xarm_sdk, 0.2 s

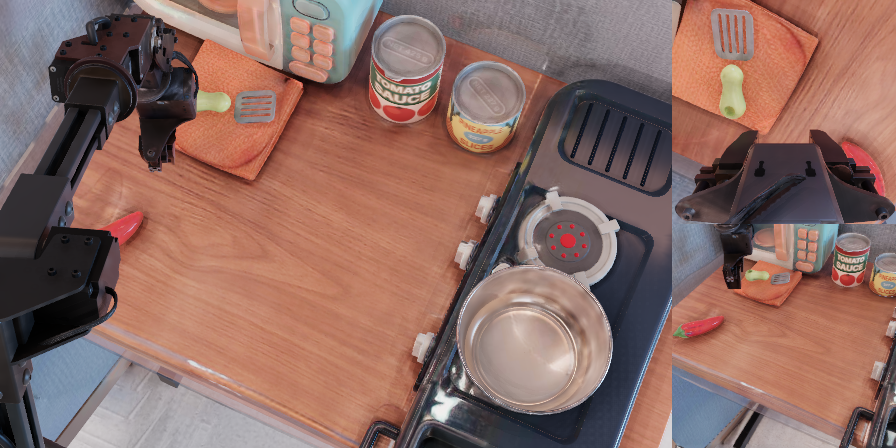R 355 145 60, 7 4 -100, -88 -46 -8, 39. Camera 38 -182 854, 35 18 -92, 45 -89 0
arm.set_servo_cartesian([355.1, 144.6, 60.1, -175.3, 0.1, -62.2])
arm.set_gripper_position(655)

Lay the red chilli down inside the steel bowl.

arm.set_servo_cartesian([322.1, 147.5, 63.7, -176.4, -0.4, -56.3])
arm.set_gripper_position(744)
